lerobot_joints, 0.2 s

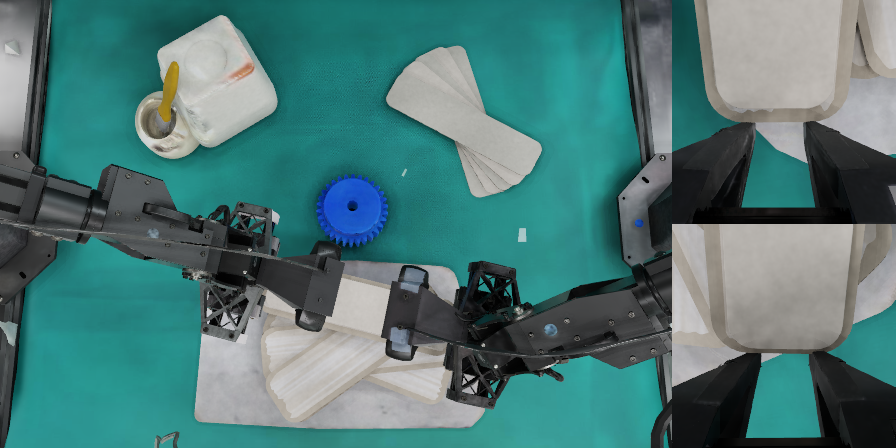R joints 25 6 28 -6 51 41, -136 -147 77, 5 10 -99, 98 -21 3, 25. L joints -11 9 25 -2 49 4, -76 103 75, -4 -10 -99, -97 24 2, 25. Camera -153 3 811, 20 0 -98, 1 -100 0
{"right_j1.pos": 24.8, "right_j2.pos": 6.2, "right_j3.pos": 27.7, "right_j4.pos": -6.1, "right_j5.pos": 50.5, "right_j6.pos": 41.0, "right_grip.pos": 36, "left_j1.pos": -11.1, "left_j2.pos": 9.4, "left_j3.pos": 25.0, "left_j4.pos": -1.6, "left_j5.pos": 49.3, "left_j6.pos": 3.6, "left_grip.pos": 36}

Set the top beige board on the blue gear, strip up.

{"right_j1.pos": 16.7, "right_j2.pos": 2.4, "right_j3.pos": 31.2, "right_j4.pos": -5.5, "right_j5.pos": 47.4, "right_j6.pos": 30.3, "right_grip.pos": 35, "left_j1.pos": -7.7, "left_j2.pos": 7.9, "left_j3.pos": 26.2, "left_j4.pos": -1.1, "left_j5.pos": 47.6, "left_j6.pos": 2.3, "left_grip.pos": 35}
